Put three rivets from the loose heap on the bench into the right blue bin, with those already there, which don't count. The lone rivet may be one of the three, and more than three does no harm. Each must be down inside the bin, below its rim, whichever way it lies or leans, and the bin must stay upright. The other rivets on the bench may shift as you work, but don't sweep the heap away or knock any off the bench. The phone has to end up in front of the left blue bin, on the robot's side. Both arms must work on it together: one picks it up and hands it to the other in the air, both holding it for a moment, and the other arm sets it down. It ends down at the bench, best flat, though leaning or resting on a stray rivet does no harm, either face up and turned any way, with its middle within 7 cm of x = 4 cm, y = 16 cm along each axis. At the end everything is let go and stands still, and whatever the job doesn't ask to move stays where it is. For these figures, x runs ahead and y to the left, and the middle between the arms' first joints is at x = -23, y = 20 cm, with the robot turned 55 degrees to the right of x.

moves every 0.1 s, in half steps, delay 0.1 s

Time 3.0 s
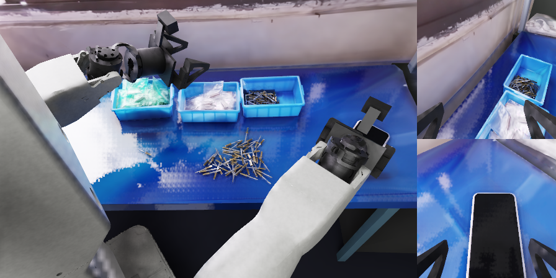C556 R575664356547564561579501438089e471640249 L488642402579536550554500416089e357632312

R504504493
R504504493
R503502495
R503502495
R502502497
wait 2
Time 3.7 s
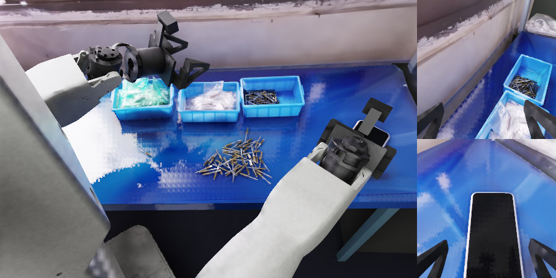C556 R575664356547564560579500438089e471640249 L488642402579536550554500416089e357632312

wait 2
R503518492
R505536484
R504546483
R499546490
R498532499
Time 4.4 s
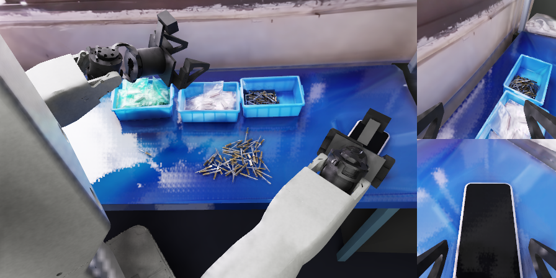C556 R576671353548564560578500438089e471640247 L488642402579536550554500416089e357632312

R499522502
R499514502
R499510502
R499506502500502500460
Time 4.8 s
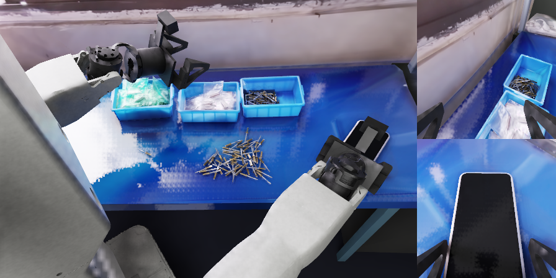C556 R576675353548564560578500438089e470640247 L488642402579536550554500416089e357632312

R498502503500502500460
R499502502498500499460
R499502502498500499460
R500500500498500499460
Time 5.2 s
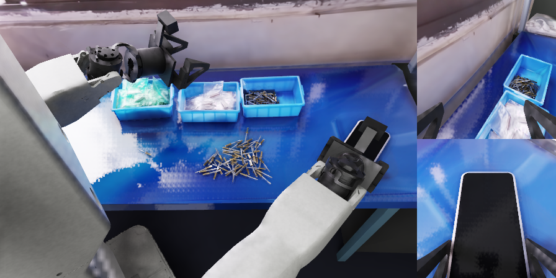C556 R576675353548564560578501438080e470640247 L488642402579536550554500416089e357632312

hold
hold
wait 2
R499474502
R499448502
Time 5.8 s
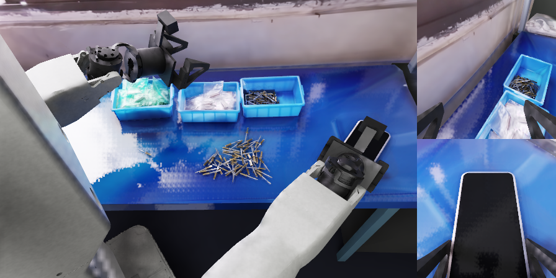C556 R576675353548564560578500438080e470640247 L488642402579536550554500416089e357632312

R484406499508492495490 L501494491503508495500
R477370499520484487490 L503488481506514490500
R455378493533472478490 L503474462512528477500
R439404485541464474490 L501468446513540468500e428476546
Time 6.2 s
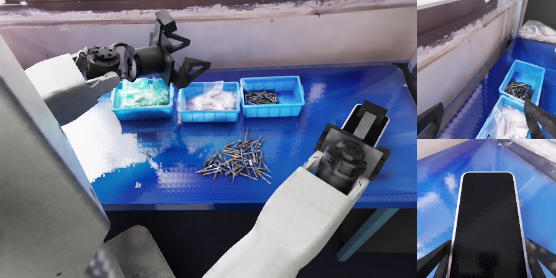C556 R571658354545557568583501444080e469640241 L490638399585528545547500412089e354631314

R423432475543460478490 L497468438513546465500e428476556
R420446473542462482490 L497470441513546465500
R424438478546460484490 L500466441509546463500
R425428483549458486490 L501464439506546461500
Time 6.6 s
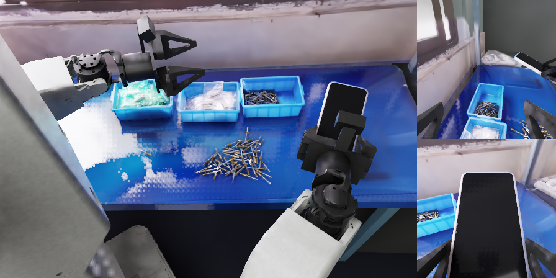C556 R558647351532532589594501466080e465639224 L490630388598503520520500402089e343627322

R426428481547456490490 L502462442501546461500
R430434479544456495490 L503460443497546460500
R431440482542454498490 L506454447494546461500
R435440482541454503490 L508454446493546460500
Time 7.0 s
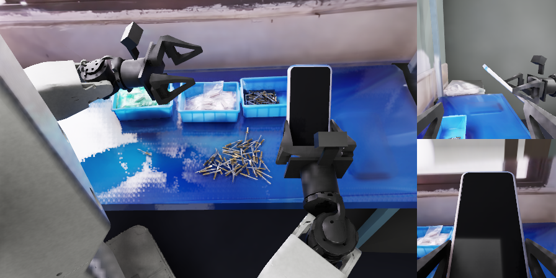C556 R541635348501499600600502499080e464637217 L490622374596474487486498401089e342627332

R437440484539452506490 L508456446488546459500
R436438485538450508490 L507456448484544461500
R438438486536448511490 L510458452484540466500
R440440486533448512490 L510460454483538470500
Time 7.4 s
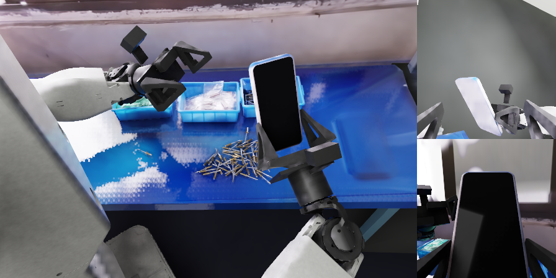C556 R524624344463469588592502540080e469637218 L490612360572443459450498414089e351632343

R448444488529454514490 L521468464489526481500
R454448490525458516490 L528474471493514488500
R463458491519468515490 L527482477496506495500
R471466493514474511490 L522490483
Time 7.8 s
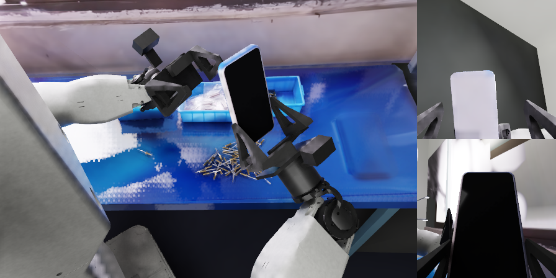C556 R512616341442450564574501568080e473637224 L494606352556432453436500423089e359635346

R482472495509482508490e528494497 L516496489
R490476496508488505490e535490489 L512498493
R502482494504494500490 L507500497
R511486490 L504500498
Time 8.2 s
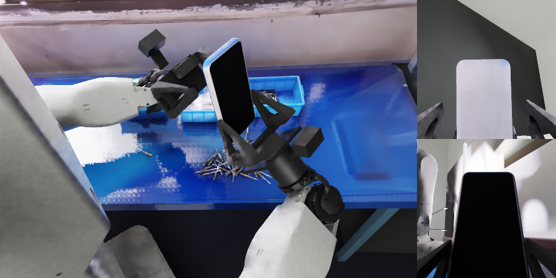C556 R506613341438444554565502576080e476637225 L496605350555431453435500424089e362636345

R506488494
R504488498
R504488498
R504488498
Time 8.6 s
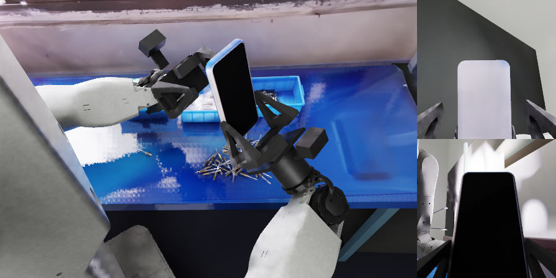C556 R507613340437444554565502576080e477636224 L496605350555431453435500424089e362636344

R504490498
R501492498
R500496500
hold
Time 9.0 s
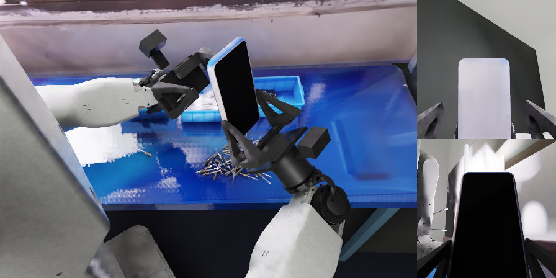C556 R508612340437443554565501576080e478636224 L496605350556431453435500424089e363636344

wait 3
L516494486
L532486473
L536482466
L532482473
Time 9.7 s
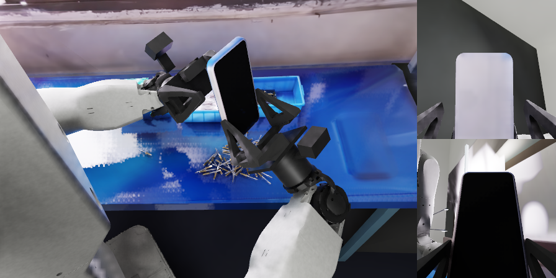C556 R508612340437443553564501576080e478636224 L500604346556432453435499424089e365637343

L522488483
L516492489
L508496495498500499460
L503498499498500499460
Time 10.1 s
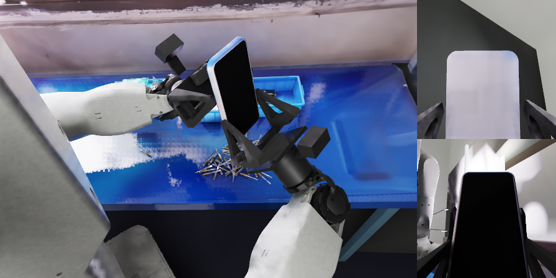C556 R508612340437443553564501576080e478636224 L504601342555431453435499424089e369638341

L500500500500500500460
L500500500500500500460
L500500500500500500460
hold
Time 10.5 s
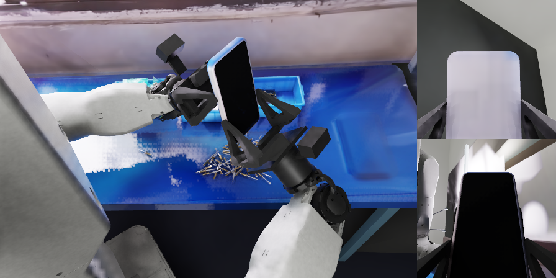C556 R508612340437443553564501576080e478636224 L505601343555431453435500424079e370638341

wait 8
R500500500500500500514
R500498500500500500511
R500498500500500500510
hold
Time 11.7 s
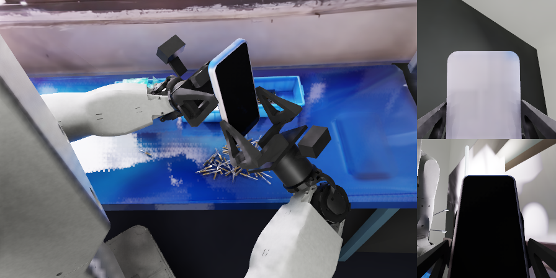C556 R508611340438443553564501576086e478636224 L505602342556431453435499424079e370638341

R500506500 L497494501
R500504500 L497494501
R500504500 L497496501
R517496485 L479506518
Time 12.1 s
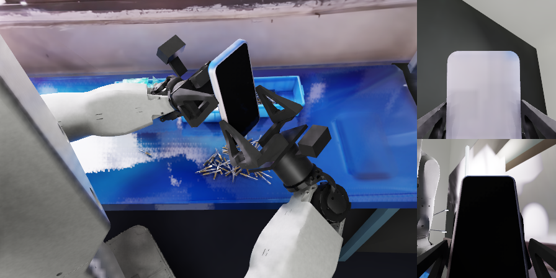C556 R508611340437443553564500577088e478636224 L505602342556432453435499424079e369638341

R535490468 L460516534
R546502465488496485500 L434542534514498519490
R549520472474492469500e598454446 L417574526528494537490
R534532491466490457500e615444450 L409588506540496549490
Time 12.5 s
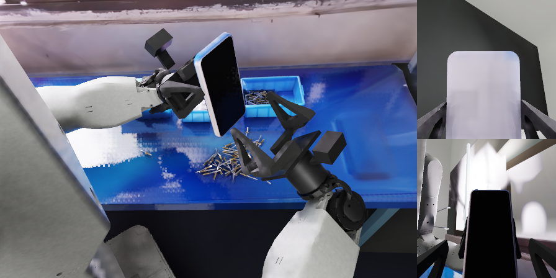C556 R513611336433448554563500578088e483634221 L498605348560437451437499423079e361635345

R524542503461488449500e615440462 L414590497539496551490
R518526502477494466500 L445554493524500532490
R516520505480494468500 L443552492524500532490
R500538514473490461500e566458493 L443560497531496541490
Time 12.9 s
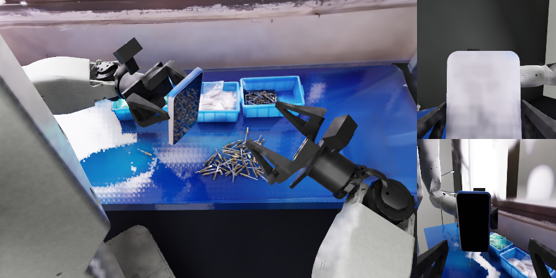C556 R517618336420481557558499581088e501625215 L484620349575469442439499421079e338624352

R496530510479492473500e559462490 L448544495524498529490
R516514508483494468500 L439560495523498534490
R517532511475492458500 L437570495531494544490
R506544516470488450460 L422574495536496551490
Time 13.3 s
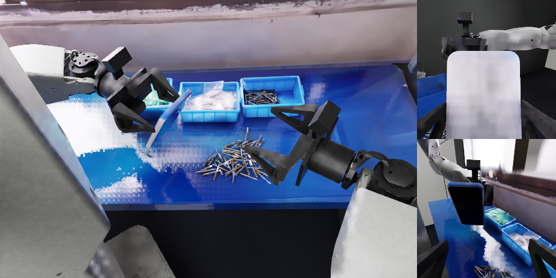C556 R516626338416509553553500585088e511619214 L475630349581500442442500419079e326614356

R506536520473488449460e564456519 L412582493536498556490
R509534520474490448460e563454521 L414582493535496553490
R514536516473488445466 L416574494533496552490
R515534517475488446481 L418574495532496554490
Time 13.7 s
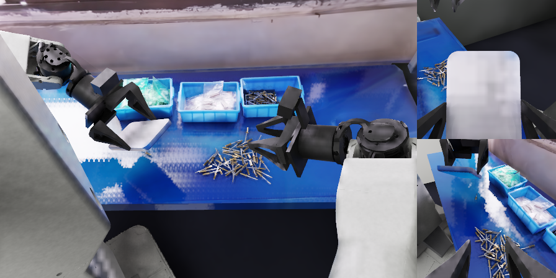C556 R516637341422549539545501589032e521612218 L459646349575545451445500416079e314600361

R510534521477490447494 L419574496533496552490
R505534522478488448500 L423572498532498551490
R502534523480488449500e542468546 L426572498530496550490
R503530521483488452500e539468544 L448564503522498536490
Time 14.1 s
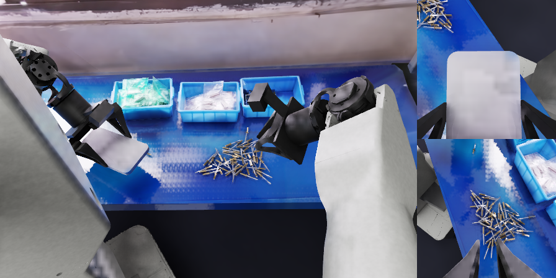C556 R518646344445580522538501593018e529606225 L443662349552579467449498414079e309592365

R510522521485490453500 L471558505515498521490
R510512521490494463500 L489548510508500510490
R504510517493494474500 L497540512507500504490e512508515
R501510510495496482500 L502526508e508502517
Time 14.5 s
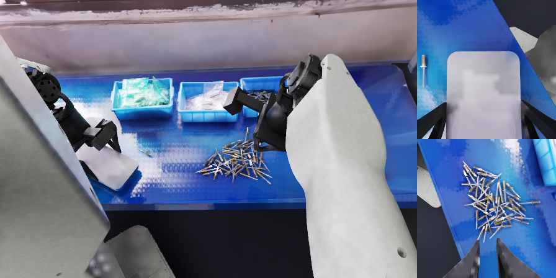C556 R519651347470595511532499595018e535602233 L437673348540588474450498414079e311593367

R498510506494496487500e520478517 L502518504
R501506506496498491500e520476513 L501510503
R509496508499500490500 L501504503
R512492510502502494500
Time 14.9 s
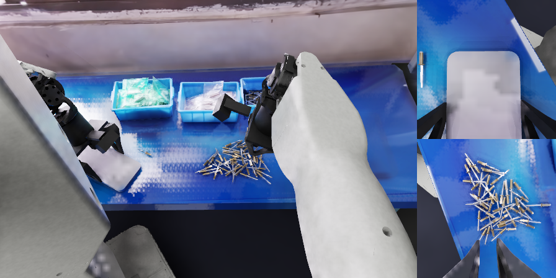C556 R517655347478597505529501596018e537599236 L437675349540588475450499414079e312594369

R503498502 Le501494513
Le501494513
L498502503
hold
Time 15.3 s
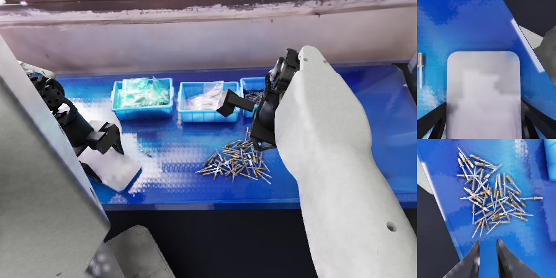C556 R519654348480598506530500596018e538598237 L437675349540588475450499414079e312594370

hold
hold
R484504499499486497516 L499502502500500500514
R468506498499474494516 L499502502500500500511
R443508499499456494509 L500502500500500500510
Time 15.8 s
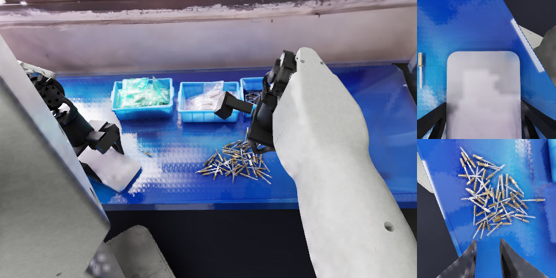C556 R519654348481598506528500596025e538598237 L437675349540588475449499414079e312594370

R427508503500442493500
R423506505504438490500e515482543 L500474500e498482525
R421506504504438490500e516478546 L502448501499500497500e494470532
R436502507504442490500 L509434496498502492500
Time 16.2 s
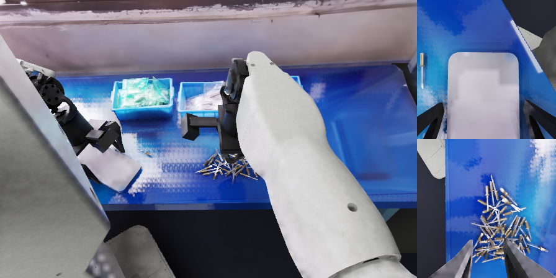C556 R502659346485599497485501599034e538598243 L438673349541588475450499413088e312592371

R446502511505448492500 L513438491495500490500
R458516506503464495500 L506456483491500492500
R472532503502478497500 L504468486493500493500e494482513
R489532502501490498500 L500484493e500484519
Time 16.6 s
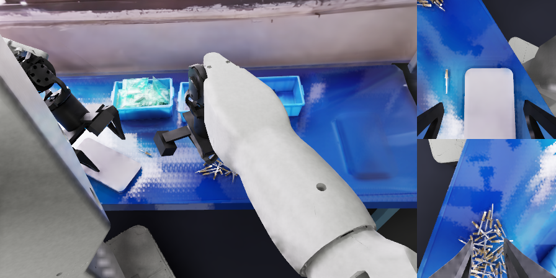C556 R492661347491600496455499589034e539596250 L441661349547584473450500414088e311588375

R500528500 L498496499
R502518501
R502512501
R502504501
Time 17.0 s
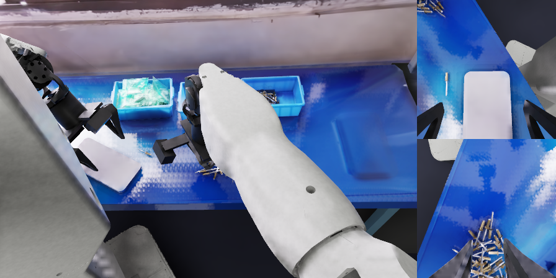C556 R491666347492600496453500588034e538598250 L441660348547583471449499414088e311586377

Re493510496 Le502494511
Re492510497 Le504494512
hold
hold
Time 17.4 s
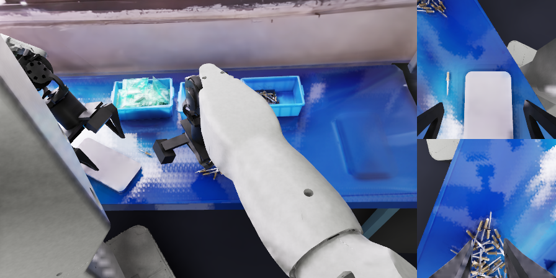C556 R491667347492600497453499588034e537599250 L441660349548583472450500414088e311586378

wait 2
R499518497
R499536494500498500500
R495542492
R493536496
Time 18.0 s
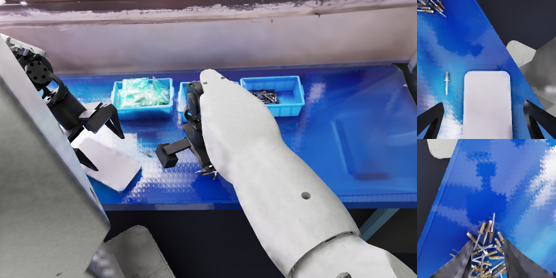C556 R492671346492600496453500588034e536600249 L441660348547583472450499414088e311586378

R494524501e480526494
R497518505e478526493
R493516500
R493514496
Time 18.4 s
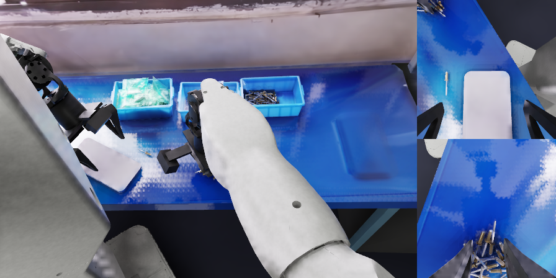C556 R492675347492600497453499588034e533604248 L440660348547583472449499414088e311586378

R496506500500500500466
R499502502500500500466
R497502505502500501480
R494502506502500501485
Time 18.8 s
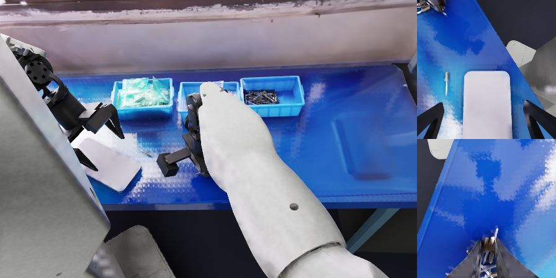C556 R492676345493600495452501588015e533605248 L441660348547583472450499414088e311586378

R494502506503500502485
R496502507503500502485
R497502505
R495502504
R496502502
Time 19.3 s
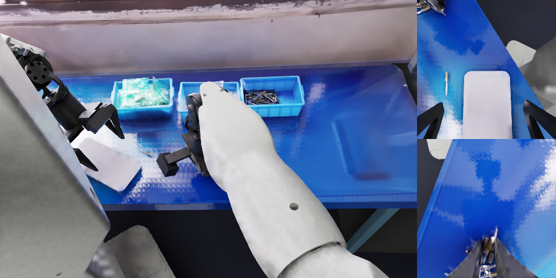C556 R491676346493600495452501588015e533605248 L441660348547583472450499414088e311586378

hold
R496502502
hold
hold
R496502502
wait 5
R496476502
R496452502
R512416508
R528390520
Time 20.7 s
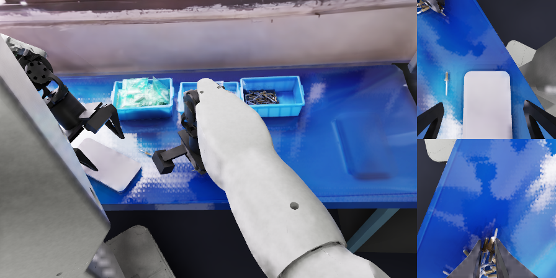C556 R489672346490599496451499587015e534604249 L441660348547583472450499414088e311586378

R566416556
R588454582
R596486595e520456579
R588492596e516454586
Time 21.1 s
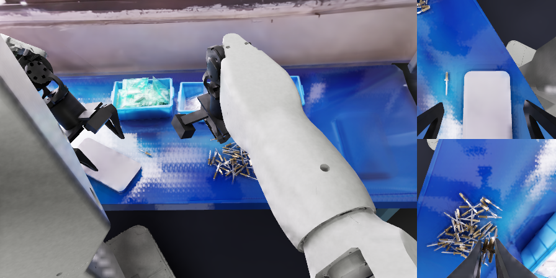C556 R500659356491600497452498588015e538598255 L441660348547583472450499414088e311586378

R594490598
R596486602
R591490599
R585494597
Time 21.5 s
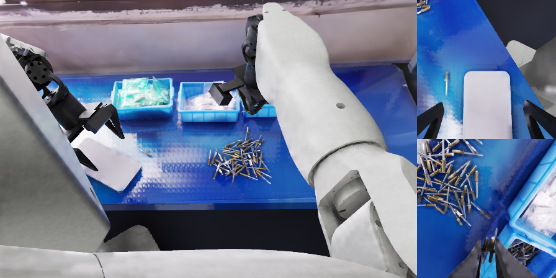C556 R520659377491600497452499588015e538591273 L441660348547583472450499414088e311586378

R572510581
R559526568
R531544537
R511556509
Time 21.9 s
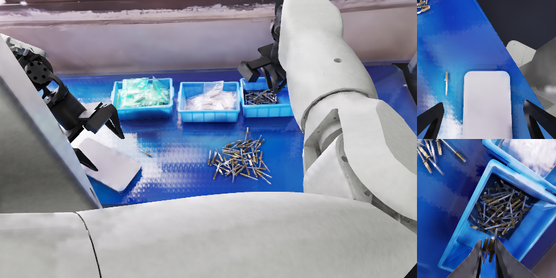C556 R534662393492600498452498588015e534588288 L441660348547583472450499414088e311586378

R496550495
R499542490
R503518495
R505504496
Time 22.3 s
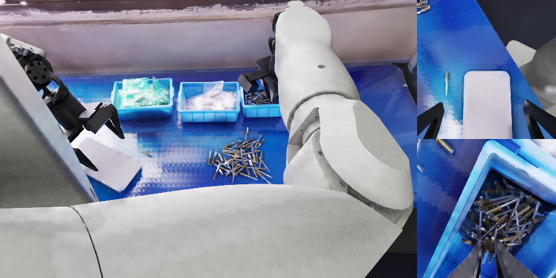C556 R533672394491600497452499588015e530591291 L441660348547583472450499414088e311586378

R504498498
R504496498
R505496496
R505496496
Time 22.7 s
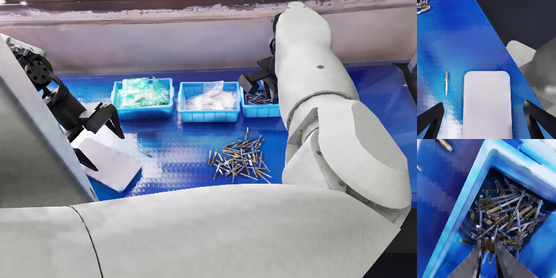C556 R533672394491600497452499588015e530592291 L441660348547583472450499414088e311586378

R504498498
hold
hold
hold
